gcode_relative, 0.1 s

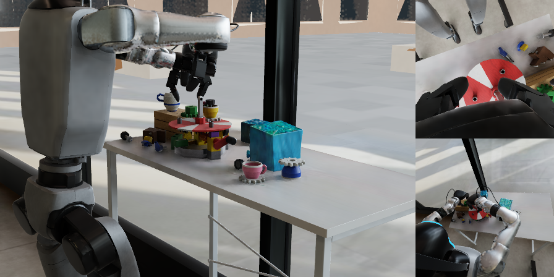R 319 23 179, -27 21 -94, 42 91 8, 40, tips -27 53 126, -27 101 119, -53 38 50. L 423 141 124, 3 -2 -100, 87 -49 4, 47, tips 24 54 123, 27 107 126, 50 39 48. Camera -589 -1060 372, 65 72 -22, 74 -67 1

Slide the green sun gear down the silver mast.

T1 G91 G1 X1.9 Y-26.1 Z9.2 A3.0 B2.8 C-4.4 S46.0
T2 G91 G1 X1.9 Y0.0 Z-2.3 A1.0 B0.0 C0.1 S54.5
